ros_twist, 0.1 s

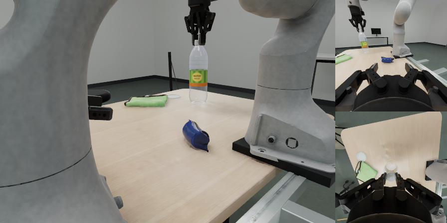R 351 -352 252, -2 1 -100, -99 11 2, 28. L 168 100 135, -24 -95 -20, -97 25 0, 85. Camera -239 281 256, 74 -61 -29, -64 -77 -1

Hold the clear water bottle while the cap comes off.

right_twist: {linear: {x: -0.065, y: 0.114, z: 0.048}, angular: {x: 0.00, y: 0.03, z: -0.21}}
right_gripper: {position: 0.000}
left_twist: {linear: {x: 0.000, y: 0.000, z: 0.000}, angular: {x: 0.00, y: 0.00, z: 0.00}}
left_gripper: {position: 0.085}
